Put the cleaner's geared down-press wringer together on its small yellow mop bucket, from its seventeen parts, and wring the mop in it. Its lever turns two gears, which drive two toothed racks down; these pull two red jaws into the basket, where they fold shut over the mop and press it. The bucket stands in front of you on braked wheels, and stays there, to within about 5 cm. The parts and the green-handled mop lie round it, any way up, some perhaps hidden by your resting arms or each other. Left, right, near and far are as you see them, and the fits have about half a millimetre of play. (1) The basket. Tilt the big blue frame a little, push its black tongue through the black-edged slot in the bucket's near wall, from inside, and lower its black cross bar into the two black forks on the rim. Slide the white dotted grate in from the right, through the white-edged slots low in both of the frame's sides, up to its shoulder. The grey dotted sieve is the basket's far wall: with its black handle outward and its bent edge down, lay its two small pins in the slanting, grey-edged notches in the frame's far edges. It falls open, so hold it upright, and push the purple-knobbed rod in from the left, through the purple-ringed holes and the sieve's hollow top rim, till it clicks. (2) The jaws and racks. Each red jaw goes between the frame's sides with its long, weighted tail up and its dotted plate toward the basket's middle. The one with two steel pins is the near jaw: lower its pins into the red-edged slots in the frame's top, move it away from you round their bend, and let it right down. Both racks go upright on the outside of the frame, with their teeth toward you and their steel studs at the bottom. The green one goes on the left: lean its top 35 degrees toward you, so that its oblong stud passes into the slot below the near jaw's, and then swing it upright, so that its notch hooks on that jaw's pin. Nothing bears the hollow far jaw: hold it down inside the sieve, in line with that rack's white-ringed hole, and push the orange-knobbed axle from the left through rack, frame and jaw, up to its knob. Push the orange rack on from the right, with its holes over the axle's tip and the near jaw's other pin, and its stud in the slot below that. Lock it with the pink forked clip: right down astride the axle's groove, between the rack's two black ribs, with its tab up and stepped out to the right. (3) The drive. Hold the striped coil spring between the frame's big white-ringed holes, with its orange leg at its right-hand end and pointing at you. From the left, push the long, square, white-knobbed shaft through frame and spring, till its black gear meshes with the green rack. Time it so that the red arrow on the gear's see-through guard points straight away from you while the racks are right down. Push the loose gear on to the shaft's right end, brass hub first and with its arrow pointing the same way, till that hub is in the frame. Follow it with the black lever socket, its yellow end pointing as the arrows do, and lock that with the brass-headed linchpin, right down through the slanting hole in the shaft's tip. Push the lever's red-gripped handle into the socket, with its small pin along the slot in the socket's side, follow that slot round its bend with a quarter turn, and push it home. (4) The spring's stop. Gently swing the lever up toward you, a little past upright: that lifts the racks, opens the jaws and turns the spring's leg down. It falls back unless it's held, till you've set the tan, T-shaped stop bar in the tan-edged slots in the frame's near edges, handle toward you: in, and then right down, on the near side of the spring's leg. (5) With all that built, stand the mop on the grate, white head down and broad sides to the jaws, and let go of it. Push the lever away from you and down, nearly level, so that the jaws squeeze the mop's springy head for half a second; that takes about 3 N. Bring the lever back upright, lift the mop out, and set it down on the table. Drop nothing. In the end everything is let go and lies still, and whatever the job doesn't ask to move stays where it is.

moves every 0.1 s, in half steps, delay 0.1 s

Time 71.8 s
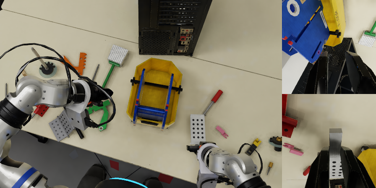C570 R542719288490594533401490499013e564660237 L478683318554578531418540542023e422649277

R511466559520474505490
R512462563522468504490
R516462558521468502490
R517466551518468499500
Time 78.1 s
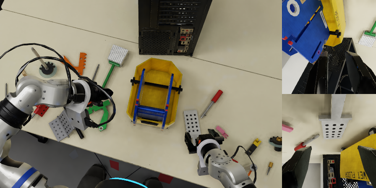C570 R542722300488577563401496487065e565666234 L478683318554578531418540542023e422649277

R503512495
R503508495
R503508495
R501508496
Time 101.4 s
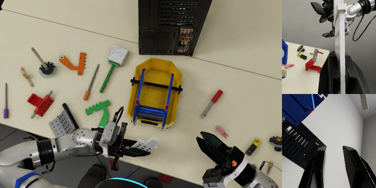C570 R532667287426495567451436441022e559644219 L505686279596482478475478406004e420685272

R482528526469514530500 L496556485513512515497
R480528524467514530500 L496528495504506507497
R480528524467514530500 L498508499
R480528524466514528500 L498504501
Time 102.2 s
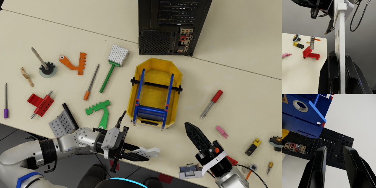C570 R527675296441498581473406478022e563653220 L505695276595491471470483406004e421686272

R494522516463516525500
R498522515463514525500
R503522512463514523500
R507522509462514521500
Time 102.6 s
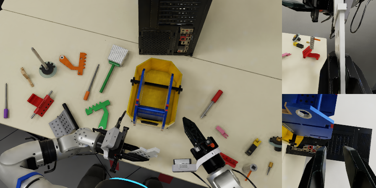C570 R526679299450507586487401501022e564655221 L505695276595491471470483406004e421686272

R512520505460512520500
R518518503460512520500
R523516500459512518500
R529514498459512516500
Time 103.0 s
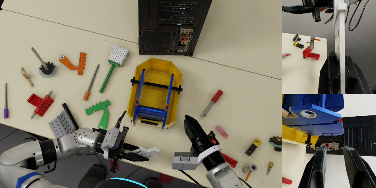C570 R528682300455522587501403525022e563653221 L505695276595491471470483406004e421686272

R525510493459510516500
R522506490460508520500
R517504485460504522500
R512500484461502525500
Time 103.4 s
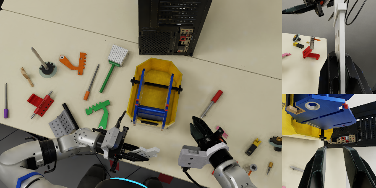C570 R532684299457539581513413548022e562649220 L505695276595491471470482406004e421686272

R505496482464498527500
R501492481464498527500
R498490478466496528500
R495488476467496530500
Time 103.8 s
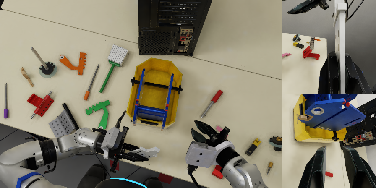C570 R533684296449549571526430567022e561647220 L505695276595491471470482406004e421686272

R493486475469494532500
R490484474469494532500
R487482475472492533500
R484482473474492532500
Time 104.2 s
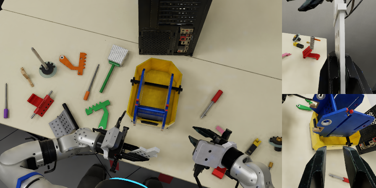C570 R531683291436550558535451580022e561647219 L505695276595491471470482406004e421686272

R484482473474492534500
R484482471472492535500
R484482473472492535500
R484484471471492535500
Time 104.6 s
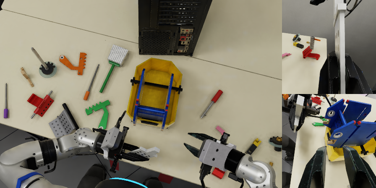C570 R527679286423544546538472588022e561647219 L505695276595491471470482406004e421686272

R482484472472492535500
R482484472472492535500
R482486472472492535500
R482488474474492532500
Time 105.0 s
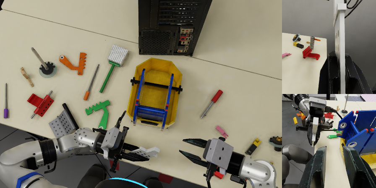C570 R523676281413533536536495593022e561647220 L505695276595491471470482406004e421686272

R486490479480494524500
R485496485486496516500
R487500491490498509500
R486504494491498507500
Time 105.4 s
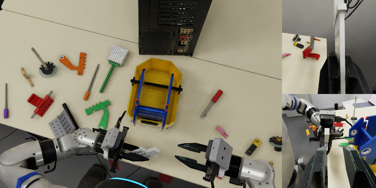C570 R520674278407524529532509594022e561648220 L505695276595491471470482406004e421686272

R486504496491500507500
R484502496494498508500
R487500498495498505500
R491500498
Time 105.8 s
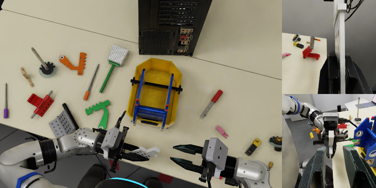C570 R517674277406521527531515594022e562649220 L505695276595491471470482406004e421686272

hold
hold
hold
hold
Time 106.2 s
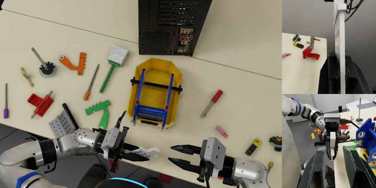C570 R516674277406520527530516594022e562650220 L505695276595491471470482406004e421686272

R487506506500502500500
R476510509
R469512507
R480510504
R484508502501500498500
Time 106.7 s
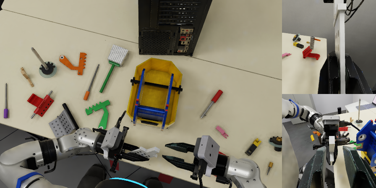C570 R512675279406519528531517594022e563652221 L505695276595491471470482406004e421686272

R484508502
R482508501
R482506503
R488506501
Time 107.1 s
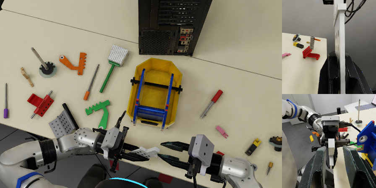C570 R510676280406519529532517593022e564654222 L505695276595491471470482406004e421686272

R488506501
R486506502
R488504501
R494504500
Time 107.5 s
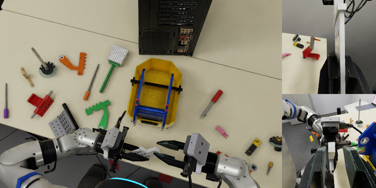C570 R508676280406519529532517593022e564656223 L505695276595491471470482406004e421686272

R499504498
R499504498502498499477
R499502498502498499477
R500502500502500499491
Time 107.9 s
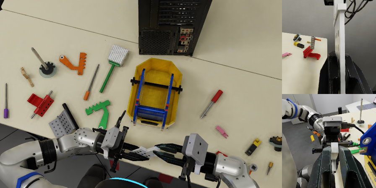C570 R507676280406519528531517594009e564656224 L505695277595491472470482406004e421686272

R500502500501500498493
R501502502499500498493
R501502502499500498492
hold
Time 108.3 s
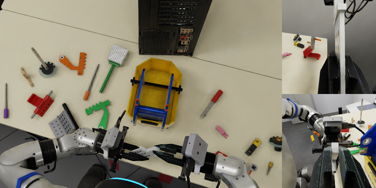C570 R507676280406519527530516594008e564656224 L505695277595491472470482406004e421686272

hold
hold
hold
L499498498500500500514
L499498498500500500512
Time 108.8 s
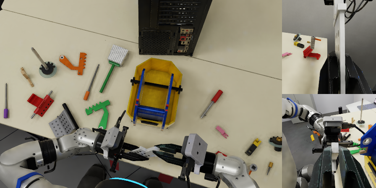C570 R507677280406520527530516594008e564656224 L505695277595491472470482406005e421686272

L500498500502500499508
R499496498 L499502504
R500496500 L499502504
R500496500 L499502504
L486504508
L476504511
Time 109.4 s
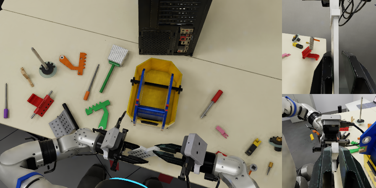C570 R507677280406520528531516594008e564656224 L504694276595491471469483406015e420686272

L472502510
L482498509
L484498509
L486500508
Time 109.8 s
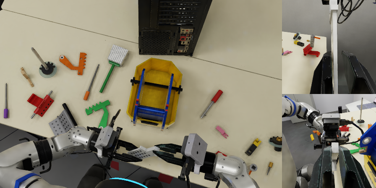C570 R507677280406520527531516594008e564656224 L501695277595491470469484406015e419684271

L484502509
L483500507
L481500507
L484500509
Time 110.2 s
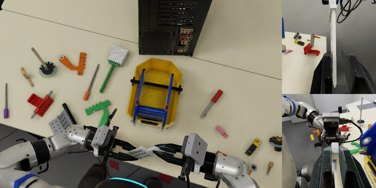C570 R507677280406520527531516594008e564656224 L498695278595491470469483406015e418683270

L490500507
L495500505
L497500505
L499500504
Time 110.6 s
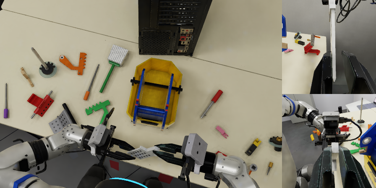C570 R507677280406520527531516594009e564656224 L496695278595491470469484406015e417682269

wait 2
L487486514503496503500
L476470524509494508500
L482446526516494514500
L501428525523494514500
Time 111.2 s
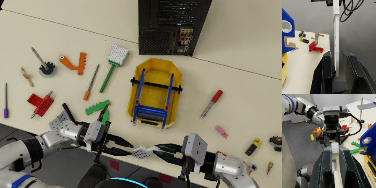C570 R507677280406520527531516594009e564656224 L493693282596496473473486405015e415677269

L509426524523494514500
R522486504499504504492 L514430527525494516500
R542472509498510507492 L518432532528492519500
R538472508500508506492 L513454525521494515500
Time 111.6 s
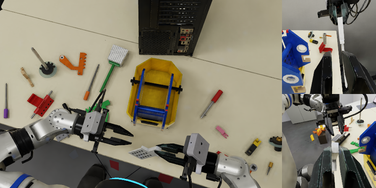C570 R509676280406519529532517593008e564655223 L495679287597510476476500403015e414665270

R532460518499512511492 L510470522516496514500
R535448529496516516492 L511476524518498513500
R546440539494522516492 L515470529525498514500
R533456528495516512492 L509482524518496512500
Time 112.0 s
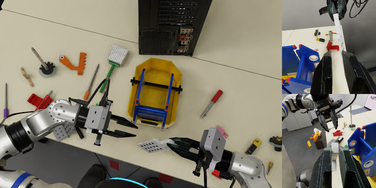C570 R516669284408514537539521590008e563651222 L497672290595521479476511404015e416661272

R535458528493516512492 L510486526520496513500
R538452533494518514492 L513484532525498516500
R541450534494520516492 L514482534527498515500
R540458532492520517492 L516484541532496518500
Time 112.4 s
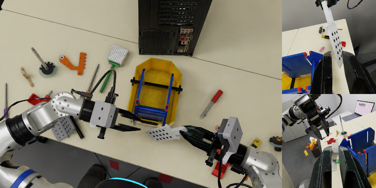C570 R523661289412509546547527584008e563652222 L500668293593530481474523406015e419660276

R542462532490520517492 L519484546537496519500
R550466536486524525492 L523484558543492521500
R557466538485528527492 L521490567543486521500
R560474535483530530492 L523496573542480517500
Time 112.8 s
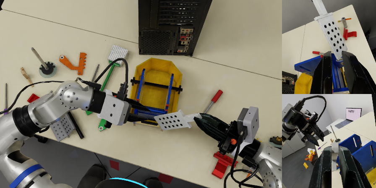C570 R531657296418502558553541574009e564657224 L504665299590543489470541414015e425658282

R559484531483530528492 L523500574542478515500
R555502526482526530492 L522502579543474513500
R552512523480526531492 L523498581544472510500
R546526522478522531492e490570532 L513498559531480506500
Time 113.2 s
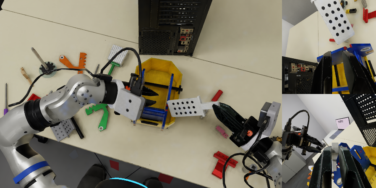C570 R541657302431496572556559558009e565668228 L509665309585551510474558423015e430656286

R541534520476520532492 L504496536517488501500
R536550517475518530492 L499492519508494500500
R532560516475516530492 L499490513506496498500
R523564514478512531492 L501492510
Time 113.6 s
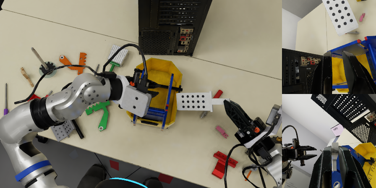C570 R549665306443494582548579539009e563680233 L510666314583552519477564427015e432656287

R518570513478508531492 L501490510
R509548508485504521492 L500490508
R504552507485504519492 L501492504
R498564509481502522492e477534515 L501496502
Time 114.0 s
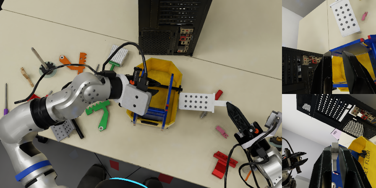C570 R553676308450495586534590525009e559687235 L510665315583551521478565428015e432656287

R498558509484502523492e476532519
R500560508483502521492
R500566508483502521492
R496562509485500519492
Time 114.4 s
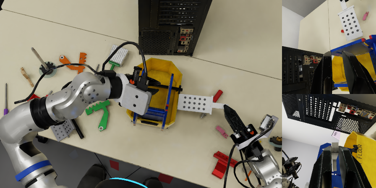C570 R554688310454496589520597514009e556692237 L510665315583551521478566428015e432656287

R494562510485498519492
R492558509486498516492
R488552510488498516492
R488542510491498511492
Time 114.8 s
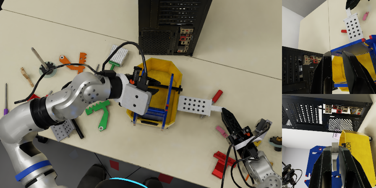C570 R555699311456499590506600505009e554693238 L510665315583551521478566428015e432656287

R488524508493496506492
R481518507497496503492
R475514507
R474512505500494500492
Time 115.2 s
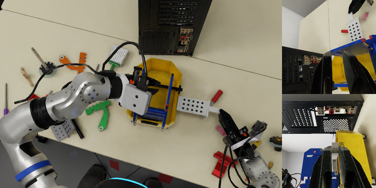C570 R555704312458500591500600500009e554694239 L510665315583551521478566428015e432656287

R476510505499494498492
R476508505499494498492
R474510505500494500492
R474510505499494498492
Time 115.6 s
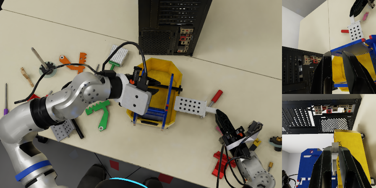C570 R553707312458500591499600499009e553695239 L510665315583551521478566428015e432656287

R478504504501494498492
R482500503501494498492
R484496502501494496492
R484496502501494498492
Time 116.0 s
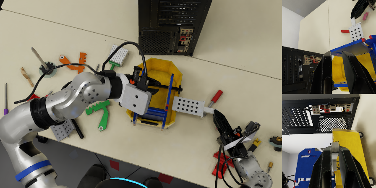C570 R552708312458501591498600498009e552696239 L510665315583551521478566428015e432656287

R484494502503494497492
R487492504504494499492
R488494503503494497492
R492498502
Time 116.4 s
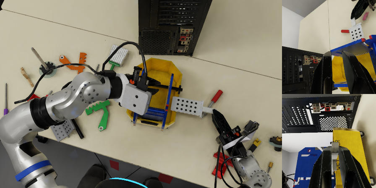C570 R551708313457500590499600499009e552696239 L510665315583551521478566428015e432656287

hold
hold
hold
R495496497
R490494494
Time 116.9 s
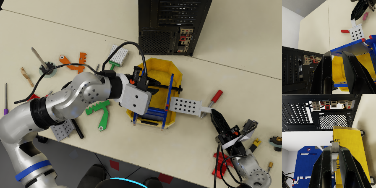C570 R550708313455501590500600499009e552696239 L510665315583551521478566428015e432656287

R490488494501502502492
R493490498
R498490499
R502492499
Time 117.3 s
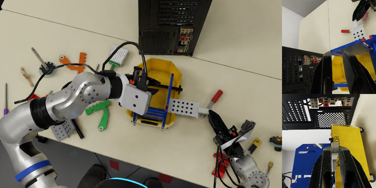C570 R548708312455503589501600497009e550698238 L510665315583551521478566428015e432656287

R502494499
hold
R502496499
hold
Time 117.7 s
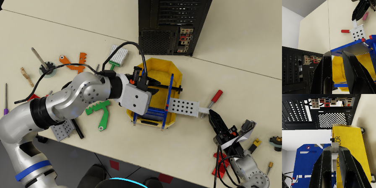C570 R549707312456502590501600498009e550698238 L510665315583551521478566428015e432656287

hold
hold
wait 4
R496500501
R492500502
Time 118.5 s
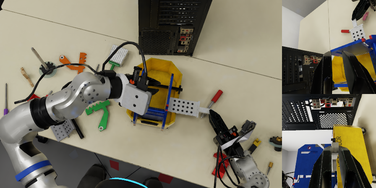C570 R548707312456501590500600498009e550698238 L510665315583551521478566428015e432656287

R492500502e481514507
R492498502e480514510
R494500500
hold
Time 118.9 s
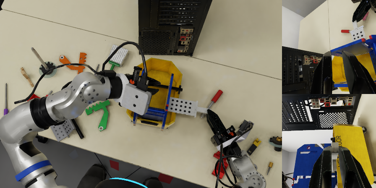C570 R547707312456501590499600498009e547700239 L510665315583551521478566428015e432656287

hold
hold
hold
hold
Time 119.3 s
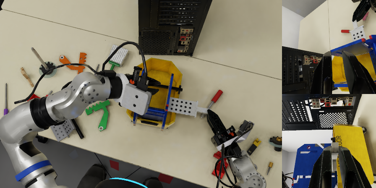C570 R547707312457501590499600498008e547701239 L510665315583551521478566428015e432656287

R481500505
R465500508
R457498508
R458498506
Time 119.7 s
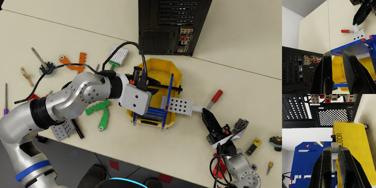C570 R543707313456501590500600499009e544703239 L510665315583551521478566428015e432656287

R456498506
R460498507e453520509
R473498506e462514511
R478498502
